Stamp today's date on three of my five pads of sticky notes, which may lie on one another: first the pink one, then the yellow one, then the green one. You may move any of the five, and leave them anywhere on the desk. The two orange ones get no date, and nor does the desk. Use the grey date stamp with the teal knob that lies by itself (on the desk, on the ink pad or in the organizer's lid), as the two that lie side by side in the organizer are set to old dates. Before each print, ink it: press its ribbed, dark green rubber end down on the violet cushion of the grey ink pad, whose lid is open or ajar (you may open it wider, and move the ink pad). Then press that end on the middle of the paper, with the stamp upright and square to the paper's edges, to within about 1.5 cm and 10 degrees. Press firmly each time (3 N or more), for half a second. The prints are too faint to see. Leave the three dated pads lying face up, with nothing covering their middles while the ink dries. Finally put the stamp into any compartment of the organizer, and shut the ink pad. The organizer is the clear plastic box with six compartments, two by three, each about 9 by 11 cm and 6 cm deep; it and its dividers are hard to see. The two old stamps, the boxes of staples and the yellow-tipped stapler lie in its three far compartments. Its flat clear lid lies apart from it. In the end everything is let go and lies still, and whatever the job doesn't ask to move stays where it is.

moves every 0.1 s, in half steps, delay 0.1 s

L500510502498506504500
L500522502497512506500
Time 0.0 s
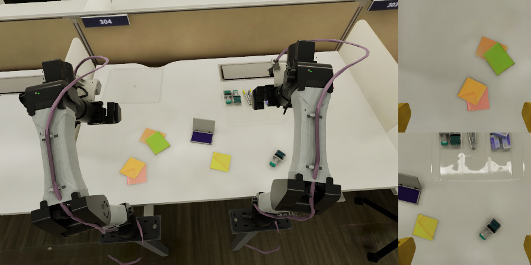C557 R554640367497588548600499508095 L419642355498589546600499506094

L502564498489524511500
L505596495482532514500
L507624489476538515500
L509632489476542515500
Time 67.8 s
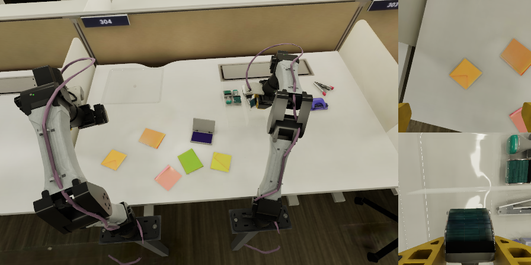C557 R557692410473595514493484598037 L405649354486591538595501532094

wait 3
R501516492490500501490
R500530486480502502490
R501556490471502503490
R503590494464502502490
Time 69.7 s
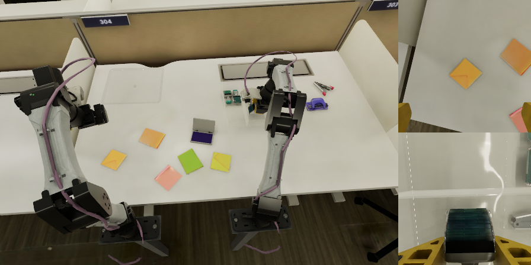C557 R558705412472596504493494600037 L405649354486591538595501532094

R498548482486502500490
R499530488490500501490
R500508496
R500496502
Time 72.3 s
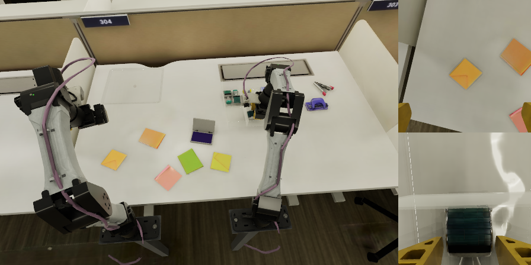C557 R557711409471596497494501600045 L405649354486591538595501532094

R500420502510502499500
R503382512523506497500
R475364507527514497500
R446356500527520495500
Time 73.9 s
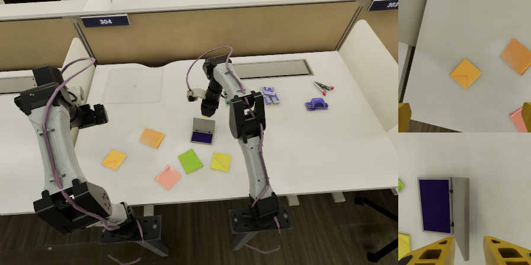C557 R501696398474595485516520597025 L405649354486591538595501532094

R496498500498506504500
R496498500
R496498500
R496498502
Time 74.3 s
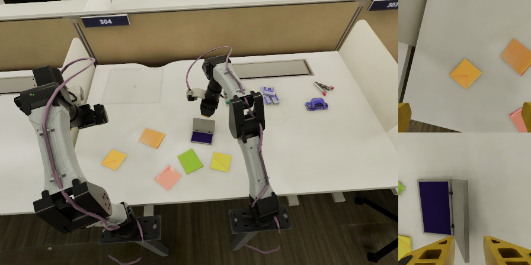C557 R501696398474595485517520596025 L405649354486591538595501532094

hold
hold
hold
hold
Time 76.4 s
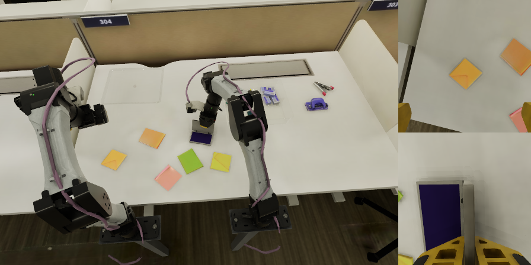C557 R499708390472594481520525595006 L405649354486591538595501532094

R497482508510498499495
R499482508510498499495
R497478522525500497505
R496472532539502497500
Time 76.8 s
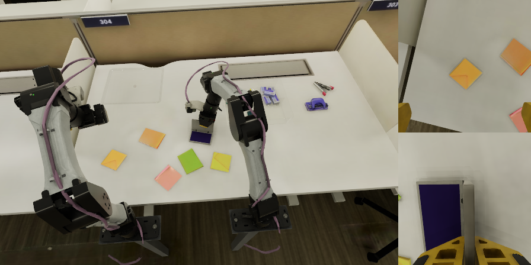C557 R499707391472595485519521596006 L405649354486591538595501532094

R494468530553504494500
R491464527565506492500
R492470519570506490500
R491474521572506490500
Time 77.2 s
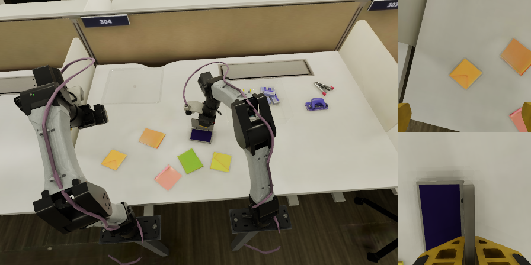C557 R499703389477597509519496598006 L405649354486591538595501532094

R491480525571508492500
R493482527573508493500
R493488523571508492500
R492488519571508492500
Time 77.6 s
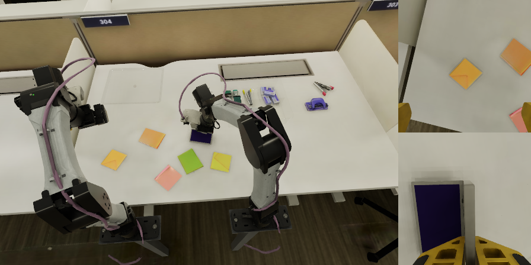C557 R498703385482591538517465592006 L405649354486591538595501532094

R492492515563508493500
R495496511555506494500
R497502508539506497500
R500508504525504497500
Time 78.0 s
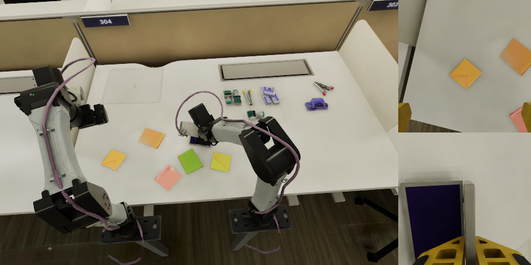C557 R497706380486581557513445582006 L405649354486591538595501532094

R499500512516504500500
R498494516512504501500
R498490518510504501514
R498492518510504501509
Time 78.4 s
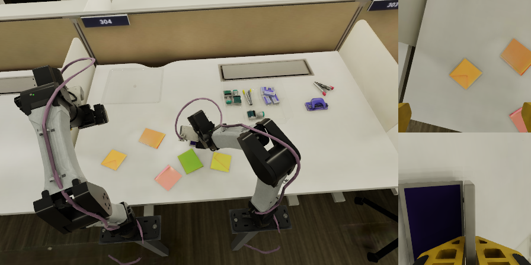C557 R498707380487579560513442580009 L405649354486591538595501532094

R498492516508502501505
R496494514508502503500
R499496510
R499498508
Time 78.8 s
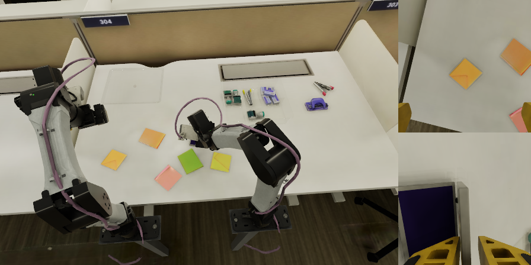C557 R497706381487577562514439578016 L405649354486591538595501532094

R502502504
R505494478495500495500
R509488455487500492500
R507476455474498495495
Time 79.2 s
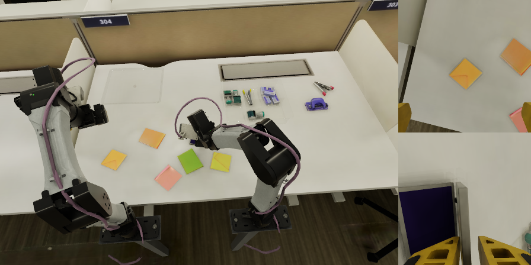C557 R497705380487577562513439578016 L405649354486591538595501532094

R506464466464498502495
R500460498471502505494
R498458518481504508495
R503480508487502505495
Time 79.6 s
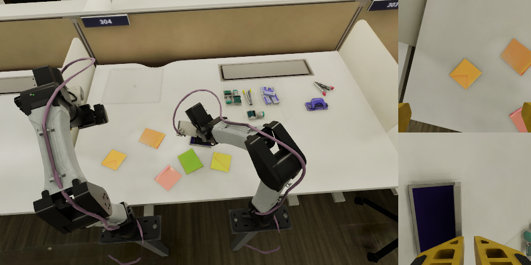C557 R496697381486581557514445582004 L405649354486591538595501532094

R505500495488500503500
R505510489488500501500
R503510490488500501500
R503508492490500501500
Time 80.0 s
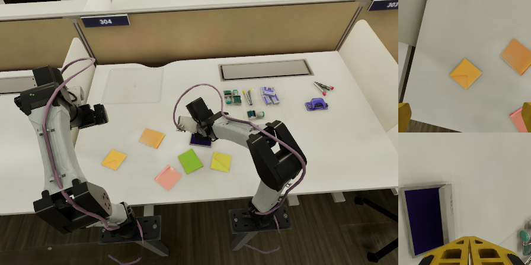C557 R496696381485582555515447583000 L405649354486591538595501532094

R503508492490500501500
R502504496494500501500
hold
hold
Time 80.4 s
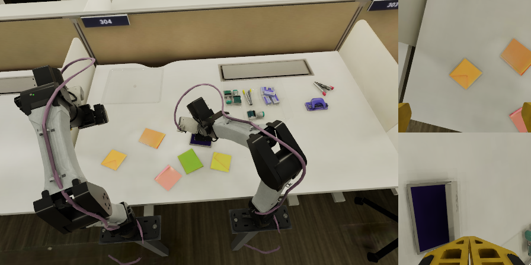C557 R497697380485584552515450585000 L405649354486591538595501532094

hold
hold
hold
hold
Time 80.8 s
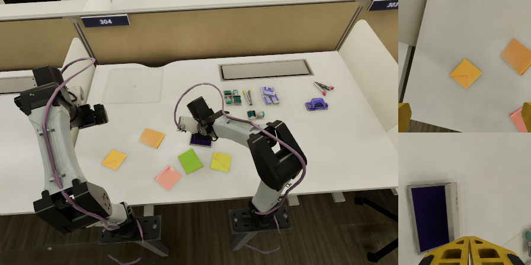C557 R497696380484584552515450585000 L405649354486591538595501532094

R497512512498498502500
R493520523496494503500
R493530507498496504500
R490534487
R487540470504496502500
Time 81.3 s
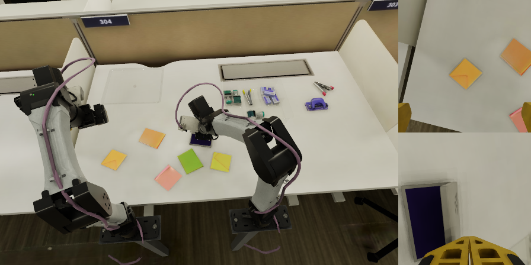C557 R497701382484585550517453587000 L405649354486591538595501532094

R490552463
R490548469
R493542477504498500500
R493538487
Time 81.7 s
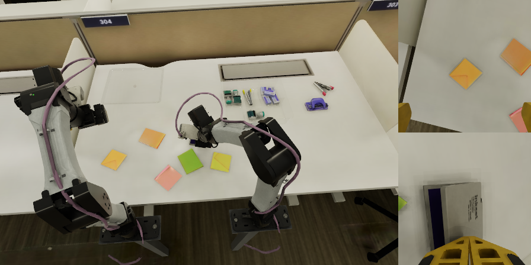C557 R496708377483586548515454587000 L405649354486591538595501532094

R495540487
R500540486502498498500
R502542484500498496500
R502530486
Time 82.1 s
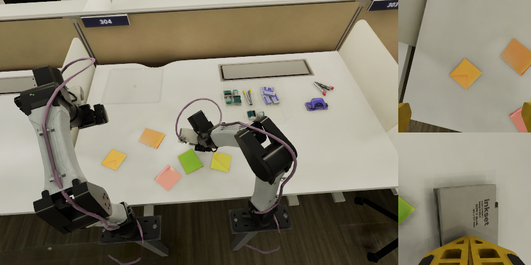C557 R496713376482586548515454587000 L405649354486591538595501532094

R501520488
R506520485
R506520485
R506520483
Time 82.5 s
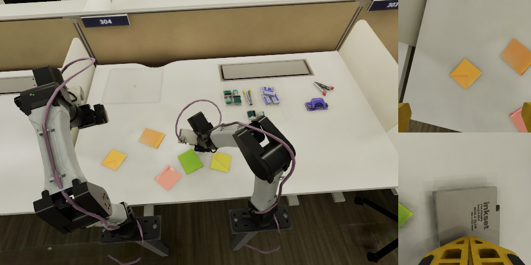C557 R495713376482584550515452586000 L405649354486591538595501532094

R508520483497498496500
R508520483493498495500
R508518483491498495500
R508518481491498495500
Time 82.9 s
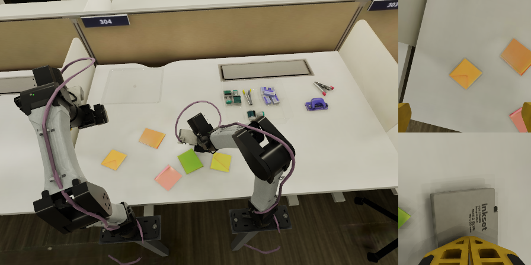C557 R495713377482583552516450585000 L405649354486591538595501532094

R508518481491498495500
R508518483491498495500
R508518483491498495500
R508516485493498495500
R508516485493498495500
R508516485493498495500
R508516485493498495500
R508516485493498495500
R508516485493498495500
R508516485493498495500
R508516485493498495500
R508516485493498495500
R508516485493498495500
R515498474487500492500
R525482463479502489500
R544434455476514495508
R558386455477528503508
R578344473486552518521
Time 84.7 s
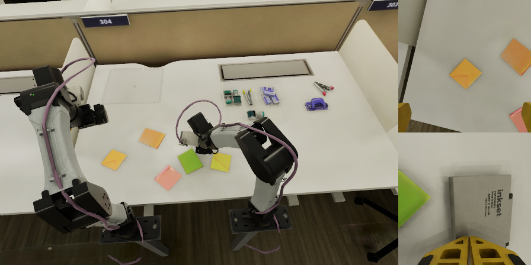C557 R501712367489592539515463592005 L405649354486591538595501532094

R584314504502572532517
R595306517509584539525
R602316510511584540517
R602324506509584539524
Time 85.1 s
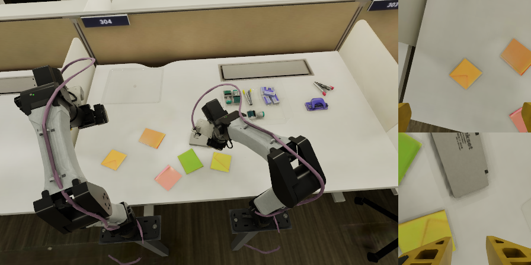C557 R516689365493593536551473581037 L405649354486591538595501532094

R600326502509582539516
R600324504511582540525
R601322500512582538517
R600326502516578536523
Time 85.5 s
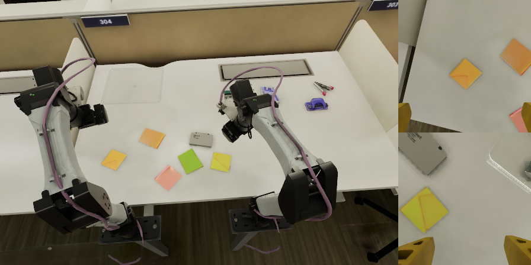C557 R534669364494594534584487552069 L405649354486591538595501532094

R598332502518574532515
R586356506519560524516
R571380512520548518509
R554404519523534511508
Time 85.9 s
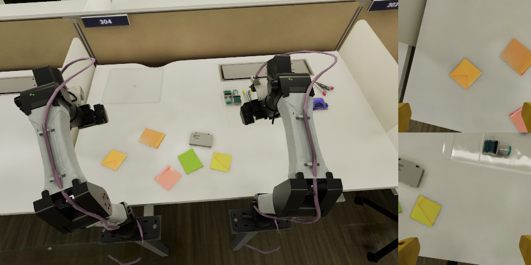C557 R549650364494593536598499520091 L405649354486591538595501532094

R546414524528526503500
R529426524530516500500
R519434524530510498500
R513440524531506496500
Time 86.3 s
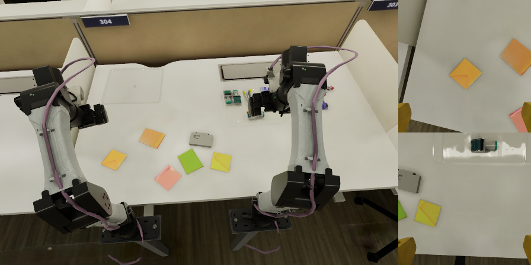C557 R552647364494593535599503511094 L405649354486591538595501532094

R515442524531506494500
R515440526533506494500
R515440526533506494500
R515446524531504494500
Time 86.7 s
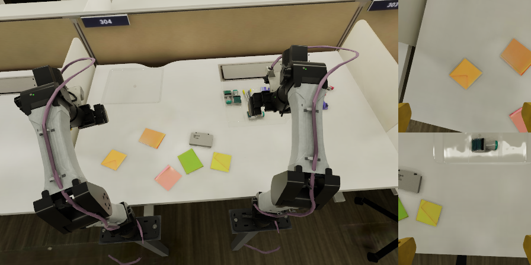C557 R553645364494593537599503510094 L405649354486591538595501532094

R512456520527504495500
R508470515519502494500
R505484511511502495500
R503496508
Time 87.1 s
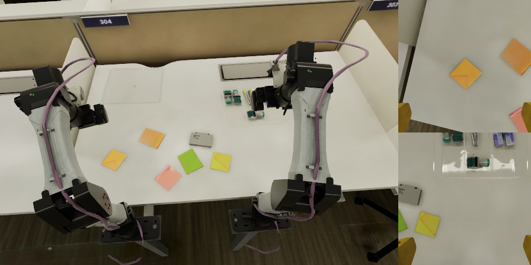C557 R554639366496588548600499508094 L405649354486591538595501532094

R502502504
R500504502
R500504500
R498504500
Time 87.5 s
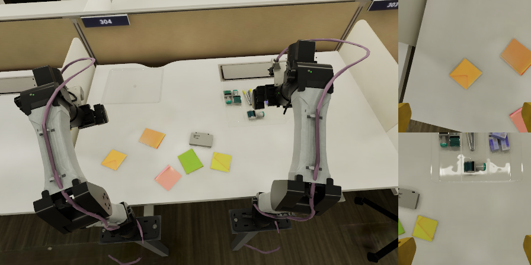C557 R555639367498587549600498507094 L405649354486591538595501532094

R498504500
R500504500
R498504500
R498504500
R498504500
R498504500
R498504500
R500504500
R500504500
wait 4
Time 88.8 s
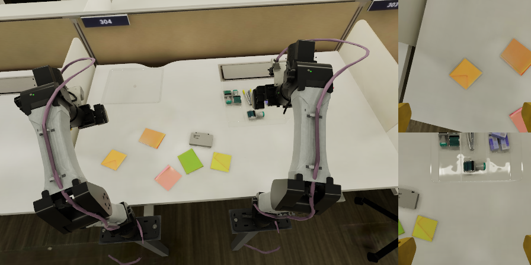C557 R555639367498587548600499507094 L405649354486591538595501532094

hold
hold
hold
hold
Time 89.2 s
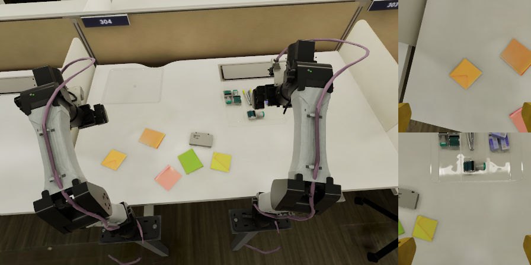C557 R555639367498587548600499507094 L405649354486591538595501532094

done
